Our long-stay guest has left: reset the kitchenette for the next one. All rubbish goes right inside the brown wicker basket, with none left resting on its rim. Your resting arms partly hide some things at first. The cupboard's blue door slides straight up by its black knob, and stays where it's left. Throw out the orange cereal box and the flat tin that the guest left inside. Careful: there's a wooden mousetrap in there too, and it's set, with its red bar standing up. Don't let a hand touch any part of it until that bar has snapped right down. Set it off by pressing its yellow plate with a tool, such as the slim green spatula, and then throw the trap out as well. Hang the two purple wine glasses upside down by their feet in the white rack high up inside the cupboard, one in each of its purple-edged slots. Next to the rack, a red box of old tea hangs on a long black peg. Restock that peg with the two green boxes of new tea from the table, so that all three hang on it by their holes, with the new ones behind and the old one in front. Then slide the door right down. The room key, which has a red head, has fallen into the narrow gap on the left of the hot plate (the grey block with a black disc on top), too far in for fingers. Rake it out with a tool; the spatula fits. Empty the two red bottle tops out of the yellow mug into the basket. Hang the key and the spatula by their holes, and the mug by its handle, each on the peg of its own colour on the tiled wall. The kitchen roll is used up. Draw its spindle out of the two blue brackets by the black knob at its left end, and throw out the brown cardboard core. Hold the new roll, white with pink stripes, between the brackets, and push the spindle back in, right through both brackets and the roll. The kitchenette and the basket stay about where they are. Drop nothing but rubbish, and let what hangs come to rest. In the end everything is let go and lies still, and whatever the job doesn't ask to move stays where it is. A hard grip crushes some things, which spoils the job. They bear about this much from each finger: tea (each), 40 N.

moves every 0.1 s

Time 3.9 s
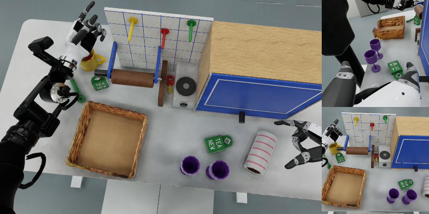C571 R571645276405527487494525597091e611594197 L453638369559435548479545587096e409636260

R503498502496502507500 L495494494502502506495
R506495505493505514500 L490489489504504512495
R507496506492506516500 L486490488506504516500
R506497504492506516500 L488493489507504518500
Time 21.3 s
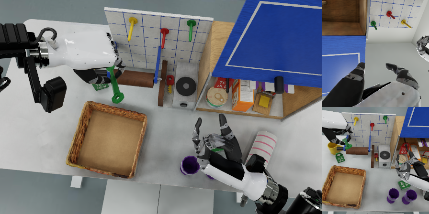C571 R522620285482481597402511484035e601630192 L473626310533593485588476542012e388582255

R474493509508493500500 L535493492494504495491e517496516
R484492506505496500500 L521496496497503498491
R489493506504498501500 L521498497497502498491
R488496506505497500500e497503517 L530497495494503495491
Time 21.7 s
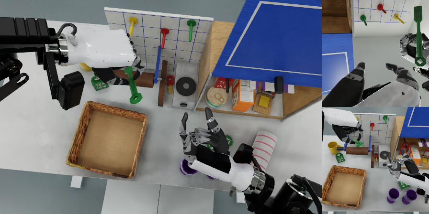C571 R515620288477475594403513479035e598635199 L484624308537590478588473540012e393581260

R486496508505496500500e497503520 L536497493493504494491
R493495506504498500500 L522501496496503497491
R497496502 L522502497495502497491
R499498500 L529502497492502495491
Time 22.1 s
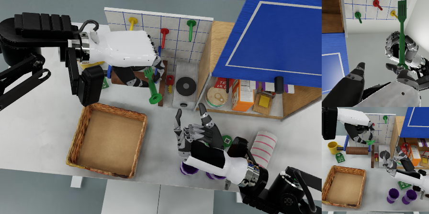C571 R513619290475471592404514478035e598636203 L495623306543585469587471539012e399583265

R499498500 L531503496492503496491
L523503497495502497491
L519503498496501497491
L516504499495501497491
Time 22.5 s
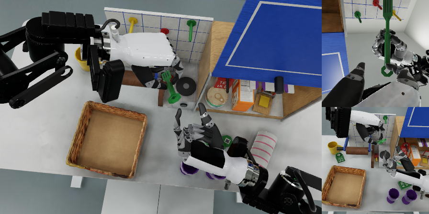C571 R513619290474471592404514478035e598636203 L504623305546580461587469540012e406585270

L514504499496501498491e510512507
L512503499497500498491e508512506
Re503496502 L510504500497500499491
Re503495502 L508504500497500499491
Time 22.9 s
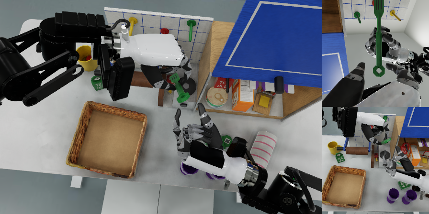C571 R513619290474471592404513477035e598635203 L509624305548577458586469541012e409589272

L507502499
L506502499498500499491
L506502500
L506503500498500499491
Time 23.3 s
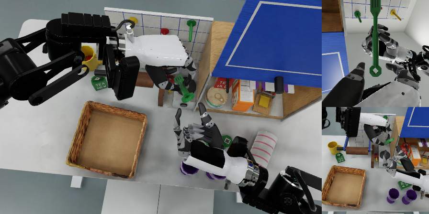C571 R513618290474471592404514478035e598635204 L511624304549575456586469541012e411589273

L505502500
L502502500
hold
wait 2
R498497506499501500500
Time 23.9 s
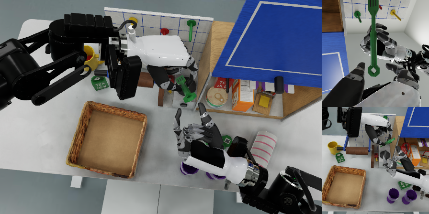C571 R513618290475472593403514478035e598635204 L512625304549575455585469542012e411590273

R497495511
R497495508
R498497508
R498498508
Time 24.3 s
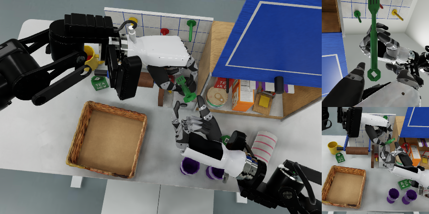C571 R512617293475472593403513478035e598635208 L512625304549575455585469542012e412590273

R497498508
R498499505e501496508
R498499505e502495507
R500497506
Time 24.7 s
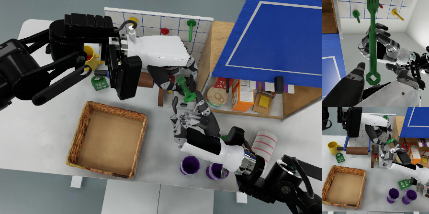C571 R511616295475472593403513478035e598635210 L512625304549575455585469542012e412590273

R499498506
R498499506
R499500504
R499500502499500500467
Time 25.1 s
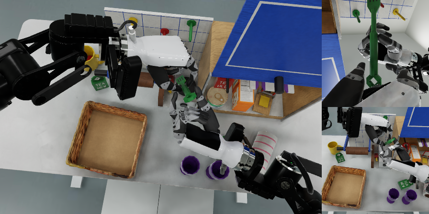C571 R511615298475472593403513478023e597634212 L512625304549575455585469542012e412590273

R500501501499500500467
R499501499500499500493
R499501499500499500493
R499501499500500499493
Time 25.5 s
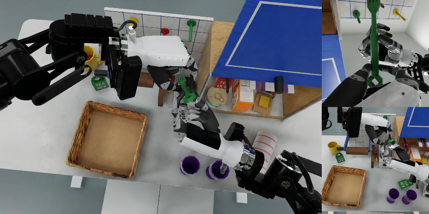C571 R511615298475472593403513478011e597634212 L512625304549575455585469542012e412590273

hold
hold
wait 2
L500499500500500500520
L500499500500500500520
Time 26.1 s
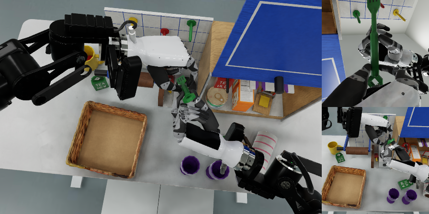C571 R511615297475472593403514478011e597634212 L512625304549575455585469542017e412590273

L500499500500500500513
L500500500500500500505
hold
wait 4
L493492507
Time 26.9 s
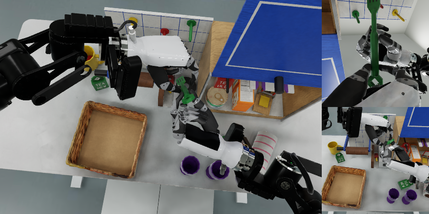C571 R511616297475472593403514478011e597634212 L511624304549575455586469541023e411590273

L487483515
L479480518501495500500
L474481515501490500500
L479486509500492499500
